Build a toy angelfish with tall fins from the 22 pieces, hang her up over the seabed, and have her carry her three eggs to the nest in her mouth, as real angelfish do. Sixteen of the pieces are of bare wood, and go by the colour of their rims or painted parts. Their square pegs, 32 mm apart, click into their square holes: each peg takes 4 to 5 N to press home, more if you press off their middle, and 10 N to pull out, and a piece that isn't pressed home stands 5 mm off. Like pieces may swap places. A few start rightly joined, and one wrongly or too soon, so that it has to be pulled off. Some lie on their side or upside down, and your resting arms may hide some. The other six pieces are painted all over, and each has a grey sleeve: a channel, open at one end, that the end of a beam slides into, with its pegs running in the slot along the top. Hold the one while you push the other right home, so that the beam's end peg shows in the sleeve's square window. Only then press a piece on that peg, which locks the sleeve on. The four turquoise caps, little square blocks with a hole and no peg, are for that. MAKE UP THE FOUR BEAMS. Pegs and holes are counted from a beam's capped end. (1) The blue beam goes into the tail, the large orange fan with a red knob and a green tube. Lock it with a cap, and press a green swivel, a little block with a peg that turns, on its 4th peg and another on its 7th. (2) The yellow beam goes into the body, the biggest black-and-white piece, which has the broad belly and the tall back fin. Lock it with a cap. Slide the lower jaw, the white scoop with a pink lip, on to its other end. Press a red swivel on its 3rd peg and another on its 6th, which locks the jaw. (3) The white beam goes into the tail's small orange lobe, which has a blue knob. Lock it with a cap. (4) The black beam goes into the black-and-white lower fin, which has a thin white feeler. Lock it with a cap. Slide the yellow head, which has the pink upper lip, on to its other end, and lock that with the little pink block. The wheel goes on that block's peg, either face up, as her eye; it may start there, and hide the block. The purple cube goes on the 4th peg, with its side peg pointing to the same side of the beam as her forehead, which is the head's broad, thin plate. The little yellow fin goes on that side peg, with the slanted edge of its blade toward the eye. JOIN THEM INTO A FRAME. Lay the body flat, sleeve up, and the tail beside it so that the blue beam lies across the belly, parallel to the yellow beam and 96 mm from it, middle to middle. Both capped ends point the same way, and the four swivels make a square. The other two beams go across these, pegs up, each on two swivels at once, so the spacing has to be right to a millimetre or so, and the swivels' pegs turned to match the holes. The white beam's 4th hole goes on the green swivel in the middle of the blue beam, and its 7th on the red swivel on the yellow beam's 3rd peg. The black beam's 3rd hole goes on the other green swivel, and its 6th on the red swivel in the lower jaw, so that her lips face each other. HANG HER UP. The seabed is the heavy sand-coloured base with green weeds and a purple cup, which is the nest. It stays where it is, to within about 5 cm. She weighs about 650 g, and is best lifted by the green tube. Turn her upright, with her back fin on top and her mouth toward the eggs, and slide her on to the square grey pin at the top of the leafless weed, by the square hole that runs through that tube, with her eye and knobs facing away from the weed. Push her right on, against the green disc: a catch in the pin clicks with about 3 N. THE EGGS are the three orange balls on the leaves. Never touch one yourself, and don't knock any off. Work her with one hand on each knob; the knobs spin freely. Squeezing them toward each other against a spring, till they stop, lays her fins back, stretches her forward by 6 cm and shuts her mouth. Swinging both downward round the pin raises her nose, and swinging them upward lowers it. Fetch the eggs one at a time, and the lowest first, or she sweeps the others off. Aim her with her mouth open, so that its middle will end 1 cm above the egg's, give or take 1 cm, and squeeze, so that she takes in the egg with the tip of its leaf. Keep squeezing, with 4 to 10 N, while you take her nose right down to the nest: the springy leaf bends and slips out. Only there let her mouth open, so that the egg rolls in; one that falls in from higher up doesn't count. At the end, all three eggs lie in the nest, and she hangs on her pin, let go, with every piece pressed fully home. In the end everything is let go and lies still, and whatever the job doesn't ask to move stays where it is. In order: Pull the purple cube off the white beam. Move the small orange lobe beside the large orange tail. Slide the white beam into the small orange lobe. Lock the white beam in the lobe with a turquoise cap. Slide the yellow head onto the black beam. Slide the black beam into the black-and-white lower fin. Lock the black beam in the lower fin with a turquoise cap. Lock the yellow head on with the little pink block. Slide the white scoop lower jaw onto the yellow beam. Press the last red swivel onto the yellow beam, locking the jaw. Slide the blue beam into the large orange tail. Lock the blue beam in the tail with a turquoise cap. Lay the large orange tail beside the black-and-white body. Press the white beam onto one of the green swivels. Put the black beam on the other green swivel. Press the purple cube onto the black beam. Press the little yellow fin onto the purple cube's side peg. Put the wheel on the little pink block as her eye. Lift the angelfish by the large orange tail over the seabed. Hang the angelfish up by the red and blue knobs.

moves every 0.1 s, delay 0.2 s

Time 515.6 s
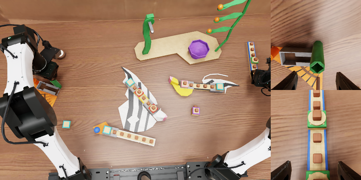C570 R635713352505571570600502491056 L406696340498600505595503469047

L500522496495500498500
L499522496495500498500
L499522496495500498500
L499522496495500498500
L499522496495500498500
L500522496495500498500
L500519496496500498500
L499512497
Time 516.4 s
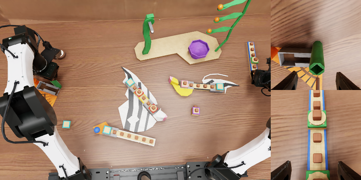C570 R635713352505571570600502491056 L406699339499600503595501469047

L499506499
L499506499
L499506499
L499506499
L500506499
L500506499
L500505498
L500505498
